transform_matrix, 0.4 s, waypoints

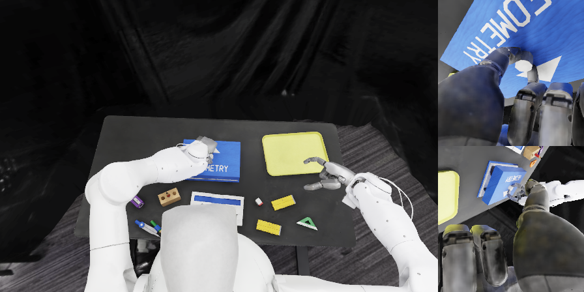R 388 -369 214, -3 72 -69, -95 20 25, 96, tips -59 -45 200, -61 -157 197, -22 -77 99, -3 -78 93, 16 -85 82. L 534 4 85, 0 0 -100, 100 -6 0, 20, tips -46 78 196, -47 106 195, -28 75 100, -8 77 94, 9 86 86. Camera 78 -28 1154, 43 -1 -90, -1 -100 0
right matrix: -0.319 -0.947 -0.030 0.388 -0.662 0.201 0.722 -0.369 -0.678 0.250 -0.691 0.214; gripper: 0.096; thumb: -0.059 -0.045 0.200; index: -0.061 -0.157 0.197; middle: -0.022 -0.077 0.099; ring: -0.003 -0.078 0.093; little: 0.016 -0.085 0.082
left matrix: 0.058 0.998 0.002 0.534 0.998 -0.058 0.000 0.004 0.000 0.002 -1.000 0.085; gripper: 0.020; thumb: -0.046 0.078 0.196; index: -0.047 0.106 0.195; middle: -0.028 0.075 0.100; ring: -0.008 0.077 0.094; little: 0.009 0.086 0.086

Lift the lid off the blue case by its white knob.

right matrix: -0.319 -0.947 -0.030 0.388 -0.663 0.200 0.721 -0.369 -0.677 0.250 -0.692 0.214
left matrix: 0.054 0.999 0.004 0.535 0.999 -0.054 -0.001 0.005 0.000 0.004 -1.000 0.123; gripper: 0.012; thumb: -0.046 0.077 0.196
